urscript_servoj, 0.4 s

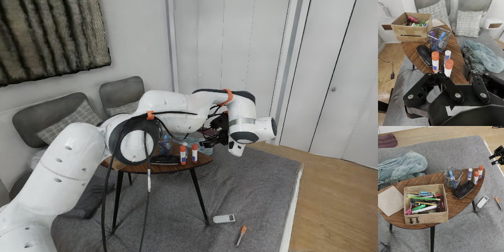R joints -22 43 -19 -71 66 79 58, 673 -187 146, 24 84 -49, 97 -25 4, 46. Camera -95 -448 597, 83 37 -41, 40 -92 -1
servoj([-0.3886, 0.7496, -0.3346, -1.2393, 1.1499, 1.3820, 1.0096])
rq_move(121)

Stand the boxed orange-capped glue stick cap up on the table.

servoj([-0.3976, 0.7520, -0.3367, -1.2167, 1.1138, 1.3381, 1.0481])
